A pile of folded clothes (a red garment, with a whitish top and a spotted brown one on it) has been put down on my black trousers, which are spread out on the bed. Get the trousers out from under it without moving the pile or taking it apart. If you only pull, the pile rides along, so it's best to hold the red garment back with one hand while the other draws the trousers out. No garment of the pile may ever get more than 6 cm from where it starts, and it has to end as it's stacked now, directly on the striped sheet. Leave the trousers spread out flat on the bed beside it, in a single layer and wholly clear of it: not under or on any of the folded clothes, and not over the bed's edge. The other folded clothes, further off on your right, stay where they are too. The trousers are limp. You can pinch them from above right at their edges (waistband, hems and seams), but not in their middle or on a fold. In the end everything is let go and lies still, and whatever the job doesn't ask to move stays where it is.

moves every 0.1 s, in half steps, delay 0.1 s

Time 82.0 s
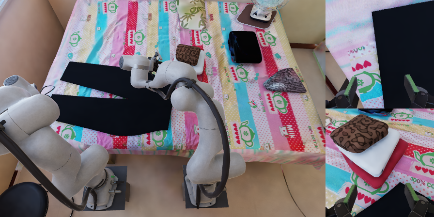C562 R512756466574557535542502409091e538675361 L329769385500600500531501595090e394636312

R500492476494506504500 L520474503
R498494476494506504500 L518474503
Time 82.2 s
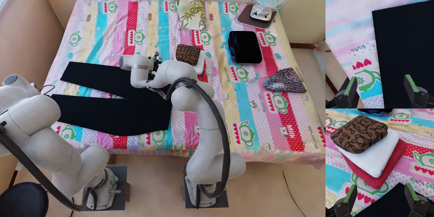C562 R512755466574557535542502409091e538675360 L329767384500600499531501595090e395635311

R498494476492506505500 L518474505
R496492476492506505500 L518472505
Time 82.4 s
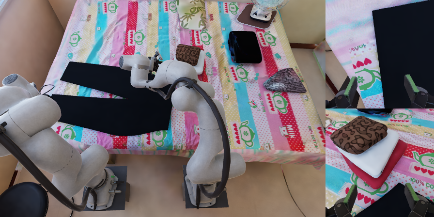C562 R512755466574557535542502409091e538674360 L330766384500600499531501595090e396635311

R498492478492504503500 L520470505
R498494478492504503500 L518474505
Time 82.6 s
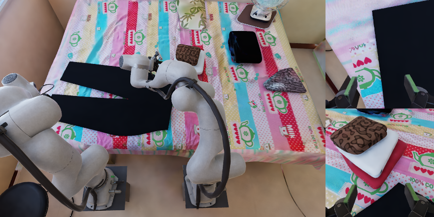C562 R512754465574557535541502409091e538674360 L330765384500600499531501595090e396635310

R498496478492504503500 L516480505
R499498480492504503500 L516486503
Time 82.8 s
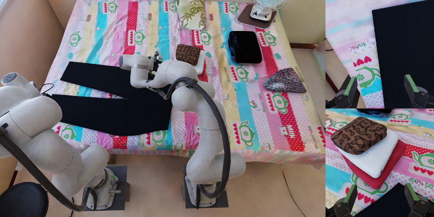C562 R512754465574557535542502409091e538673360 L330763384500600499531501595090e397634310

R499498480492506505500 L514490503
R499498482492506505500 L514492503
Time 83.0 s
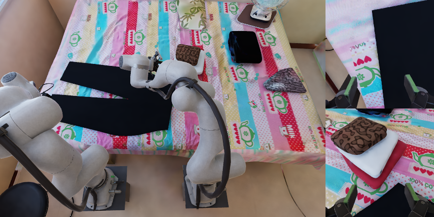C562 R512754465574557535541502409091e538673360 L330763384500600500531500595090e397634309

R499498486494504502500 L512492503
R497498492 L508492501
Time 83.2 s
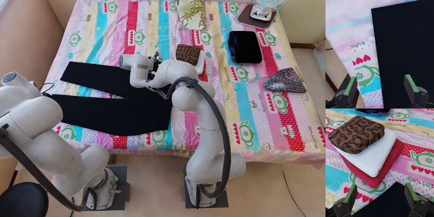C562 R512754464574558533540501408091e539673360 L331763385501600500531500595090e398634309

R498500496 L502496500
hold
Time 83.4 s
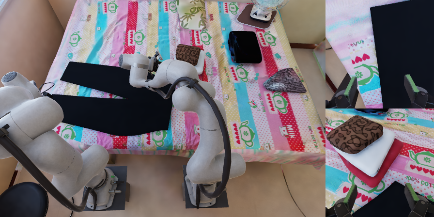C562 R512754463574558532539501408091e539673360 L332762385501600500530500595090e398634309

hold
hold
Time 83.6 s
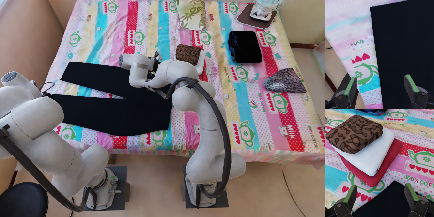C562 R512754462574559532539500408091e539673360 L332762385501600500530499595090e399634309

hold
hold
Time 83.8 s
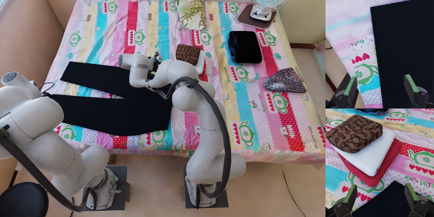C562 R512754462574559532540500408091e539673360 L332762385501600500530499595090e399634309

hold
hold
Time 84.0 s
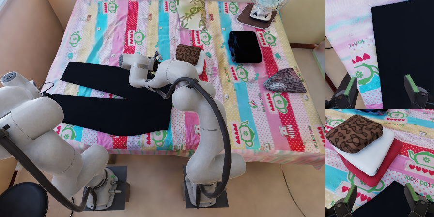C562 R512754462574559532540500408091e539673360 L332762385501600500530499595090e399634309

hold
hold
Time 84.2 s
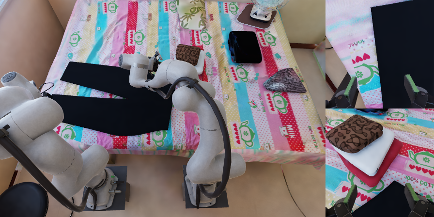C562 R512754462574559532540500408091e539673360 L332762385501600500530499595090e399634309

hold
hold
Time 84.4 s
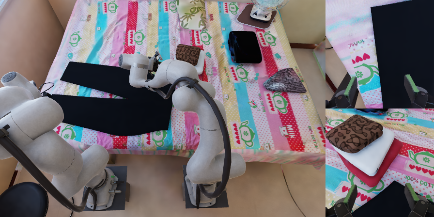C562 R512754462574559532540500408091e539673360 L332762385501600500530499595090e399634309

hold
hold
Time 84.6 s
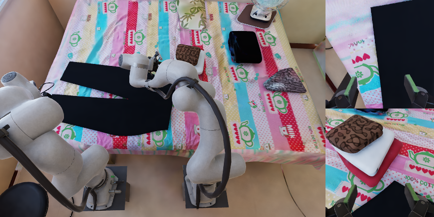C562 R512754462574559532540500408091e539673360 L332762385501600500530499595090e399634309

hold
hold
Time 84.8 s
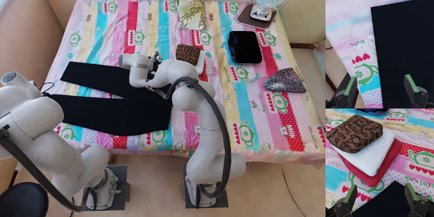C562 R512754463574559532540500408091e539673360 L332762385501600500530499595090e399634309

hold
hold
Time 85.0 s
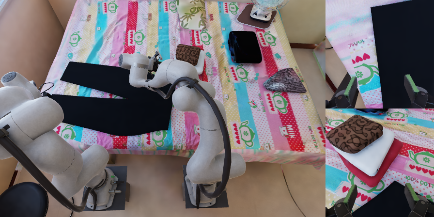C562 R512753463574559532540500408091e539673360 L332762385501600500530499595090e399634309

done
